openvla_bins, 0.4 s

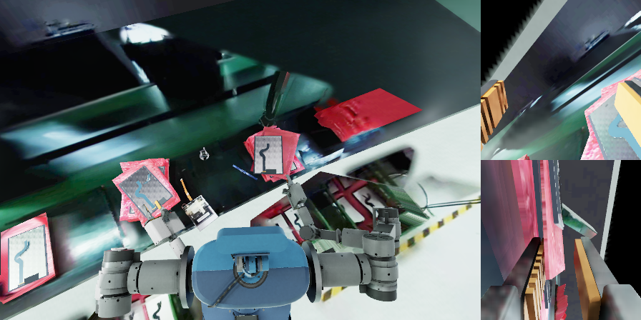R 238 90 1299, -31 -83 47, 0 -49 -87, 14. L -358 183 1031, -61 -76 24, 49 -12 86, 58. Camera 1202, -1 -49 -87

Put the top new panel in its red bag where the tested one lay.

127 125 133 128 128 128 0 128 128 128 128 128 128 218
